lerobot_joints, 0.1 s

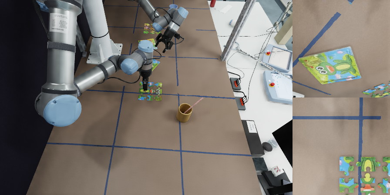R joints 44 -95 122 -82 119 235, 364 -442 144, 0 1 -100, 1 100 1, 76. L joints -39 -152 -52 -126 -155 242, 447 -76 128, -49 -43 -76, 65 -76 0, 88. Camera 408 -1134 1004, -3 57 -82, 100 5 0
{"right_j1.pos": 44.0, "right_j2.pos": -95.5, "right_j3.pos": 121.7, "right_j4.pos": -82.0, "right_j5.pos": 118.7, "right_j6.pos": 235.3, "right_grip.pos": 85, "left_j1.pos": -38.7, "left_j2.pos": -151.6, "left_j3.pos": -51.8, "left_j4.pos": -125.7, "left_j5.pos": -154.6, "left_j6.pos": 242.4, "left_grip.pos": 99}

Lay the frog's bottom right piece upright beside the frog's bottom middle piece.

{"right_j1.pos": 44.8, "right_j2.pos": -95.6, "right_j3.pos": 123.4, "right_j4.pos": -83.9, "right_j5.pos": 119.2, "right_j6.pos": 234.0, "right_grip.pos": 99, "left_j1.pos": -39.1, "left_j2.pos": -151.3, "left_j3.pos": -53.0, "left_j4.pos": -124.4, "left_j5.pos": -154.9, "left_j6.pos": 242.9, "left_grip.pos": 99}
